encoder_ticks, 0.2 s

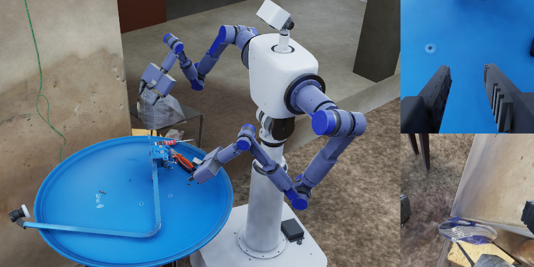R joints -78 56 107 -141 44 116 -17, 457 -424 176, 58 2 -82, 49 -81 33, 82. L joints 75 104 -56 -119 0 96 6, 423 138 119, 53 -44 -72, -65 -76 -1, 24. Camera 875 1474 1288, -28 -78 -56, -94 34 0
1157,2681,3269,441,2553,3371,1852,82,2901,3233,1409,694,2043,3140,2115,24

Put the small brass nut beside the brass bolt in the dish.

1157,2681,3269,441,2553,3371,1852,82,2952,3247,1459,730,2100,3074,2091,23
